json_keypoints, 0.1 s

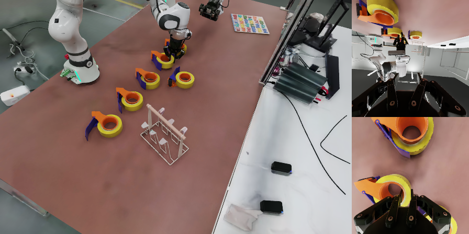R 396 -165 51, -10 -4 -99, 95 29 -11, 27. L 481 126 254, 4 -100 -1, 100 4 -9, 61. Camera 851 -1134 873, -22 55 -80, 89 45 6
{"right": {"points": [408.6, -159.6, 170.7, 373.7, -171.7, 54.1, 418.7, -157.9, 48.8]}, "left": {"points": [475.8, 245.7, 254.8, 521.2, 127.5, 250.6, 440.3, 124.1, 257.8]}}

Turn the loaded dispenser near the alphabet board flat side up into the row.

{"right": {"points": [409.7, -157.7, 164.6, 385.8, -163.7, 46.8, 405.3, -158.2, 44.3]}, "left": {"points": [476.0, 245.6, 254.6, 521.2, 127.3, 250.6, 440.9, 124.0, 257.6]}}
